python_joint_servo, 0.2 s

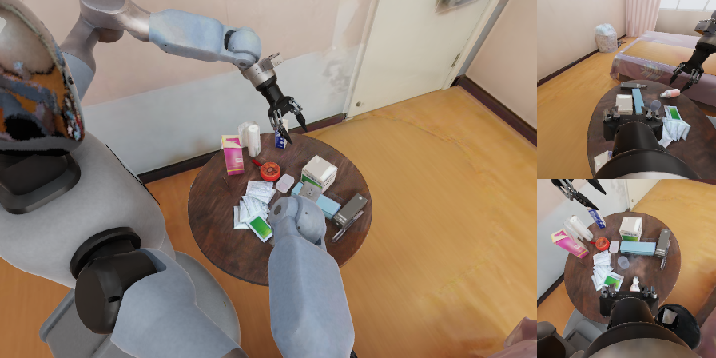R joints -102 -12 62 132 130 -41 30, 356 -188 108, 27 33 -90, 37 -90 -22, 68. L joints 132 56 -91 -78 -76 17 46, 574 -15 181, 7 -70 -71, -99 -10 0, 70. Camera 54 -456 870, 40 44 -80, 74 -67 -1
right.servo_j([-1.776, -0.215, 1.076, 2.306, 2.275, -0.715, 0.528])
right.gripper.move(0.068)
left.servo_j([2.302, 0.976, -1.584, -1.361, -1.324, 0.293, 0.795])
left.gripper.move(0.070)

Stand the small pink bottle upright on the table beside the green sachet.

right.servo_j([-1.244, -0.283, 0.452, 2.251, 2.169, -0.721, 0.273])
right.gripper.move(0.070)
left.servo_j([2.298, 0.972, -1.587, -1.364, -1.325, 0.291, 0.798])
